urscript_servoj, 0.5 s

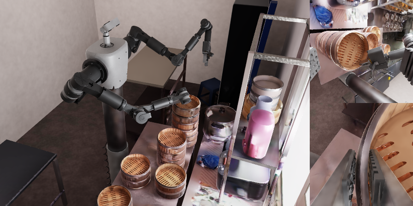R joints -40 109 50 -47 58 89 -78, 424 168 376, -33 52 -79, 85 53 -1, 12. L joints -155 -96 65 -86 -28 141 -16, 591 404 637, 12 -66 -74, -5 -75 66, 80. Camera 877 -1473 1540, -29 77 -56, 94 35 0
servoj([-0.7021, 1.8960, 0.8656, -0.8245, 1.0040, 1.5528, -1.3566]) # right
rq_move(217) # right
servoj([-2.6970, -1.6719, 1.1320, -1.5004, -0.4963, 2.4690, -0.2762]) # left
rq_move(0) # left

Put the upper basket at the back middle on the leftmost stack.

servoj([-0.6772, 1.8930, 0.8713, -0.8615, 1.0155, 1.5900, -1.3174]) # right
rq_move(128) # right
servoj([-2.6980, -1.6747, 1.1362, -1.5051, -0.4961, 2.4701, -0.2741]) # left
